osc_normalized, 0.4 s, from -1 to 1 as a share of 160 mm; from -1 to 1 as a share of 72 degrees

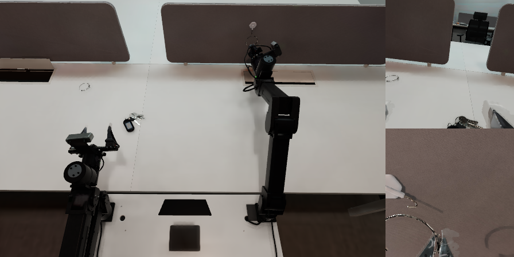R 701 -312 181, 100 6 0, 3 -56 -83, 4. L 243 311 196, 100 4 5, 4 -99 10, 86. Camera -135 -25 864, 50 0 -87, 0 -100 1

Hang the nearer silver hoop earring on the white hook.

[0.099, -0.010, -0.001, 0.000, -0.005, -0.001, 1.00, 0.000, 0.000, 0.000, 0.000, 0.000, 0.000, -1.00]
